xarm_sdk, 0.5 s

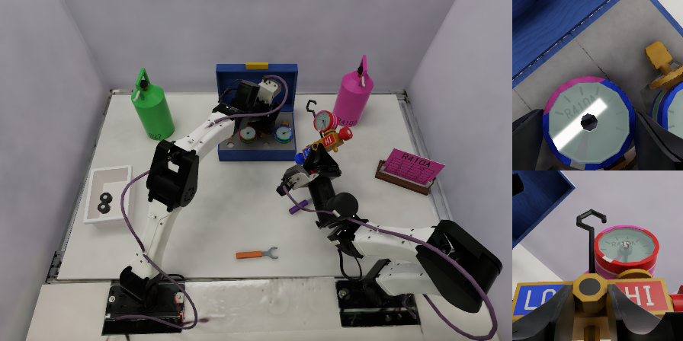R 314 -149 241, 94 24 23, -3 -64 77, 22. L 544 -30 94, 60 -53 -60, -66 -75 0, 58. Camera -173 20 939, 52 -1 -85, -2 -100 0
right.set_servo_cartesian([314.2, -148.7, 240.6, 73.3, -36.3, 114.4])
right.set_gripper_position(202)
left.set_servo_cartesian([544.3, -29.6, 93.9, 179.7, -53.1, -41.0])
left.set_gripper_position(534)

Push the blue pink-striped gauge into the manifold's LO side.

right.set_gripper_position(0)
left.set_servo_cartesian([526.5, -15.1, 167.3, 180.8, -55.4, -37.9])
left.set_gripper_position(153)
